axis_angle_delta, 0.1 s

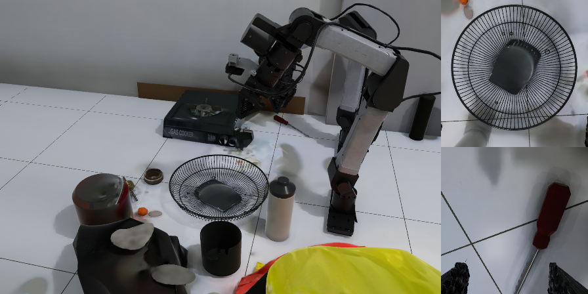R 266 -261 85, 5 -1 -100, -33 -94 0, 53. L 281 225 319, 50 -1 -87, 1 -100 2, 94. Camera 58 1126 775, 26 -81 -53, -95 -31 0

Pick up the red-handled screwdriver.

right position: -1.1 -3.1 0.1; rotation: -0.07 0.69 -0.72 11.5; gripper: 5.2
left position: 0.0 0.0 0.0
